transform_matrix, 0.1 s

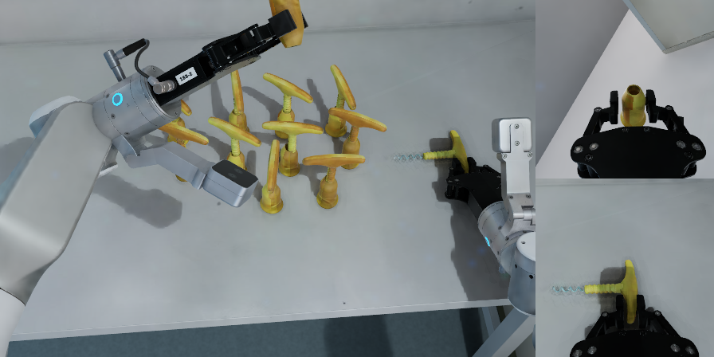R 693 -297 13, 88 8 -46, 9 -100 0, 14. L 586 -20 413, 12 -83 54, 68 -32 -66, 29. Camera 149 1 870, 52 -1 -85, -1 -100 1
right matrix: 0.462 0.093 0.882 0.693 0.043 -0.996 0.082 -0.297 0.886 0.000 -0.464 0.013; gripper: 0.014
left matrix: -0.721 0.682 0.122 0.586 -0.448 -0.325 -0.833 -0.020 -0.528 -0.656 0.540 0.413; gripper: 0.029

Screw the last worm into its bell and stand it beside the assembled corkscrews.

right matrix: 0.467 0.093 0.879 0.693 0.044 -0.996 0.082 -0.298 0.883 0.000 -0.469 0.018; gripper: 0.000
left matrix: -0.721 0.682 0.124 0.587 -0.449 -0.324 -0.833 -0.020 -0.528 -0.656 0.540 0.414; gripper: 0.000
